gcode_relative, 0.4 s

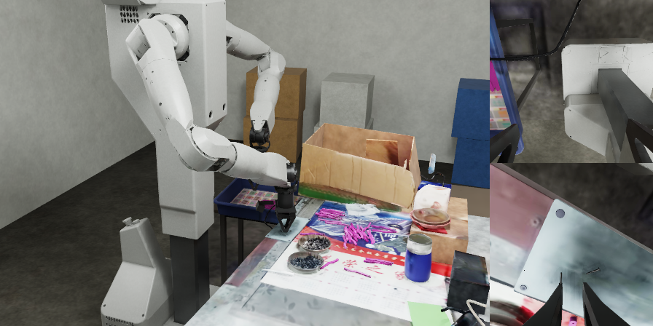R 420 -62 29, 1 0 -100, -39 92 -1, 17. L 224 201 72, -2 0 -100, -1 -100 0, 89. Base. Camera 882 -1674 888, -34 88 -34, 93 36 0

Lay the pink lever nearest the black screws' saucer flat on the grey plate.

T1 G91 G1 X49.9 Y-24.7 Z28.3 A0.0 B-0.9 C6.0 S18.3
T2 G91 G1 X0.0 Y0.0 Z0.0 A0.0 B0.0 C0.0 S89.0
